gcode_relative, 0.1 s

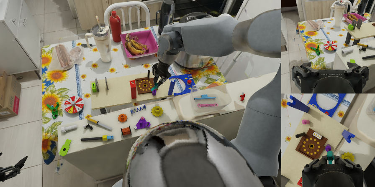R 486 -156 268, 0 13 -99, -88 -47 -6, 19. L 293 468 295, 73 -30 -61, -37 -93 2, 102. Camera 4 48 1019, 51 -13 -85, -25 -97 0

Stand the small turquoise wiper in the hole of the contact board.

T1 G91 G1 X14.8 Y9.1 Z-11.9 A1.4 B1.6 C-4.7 S0.0
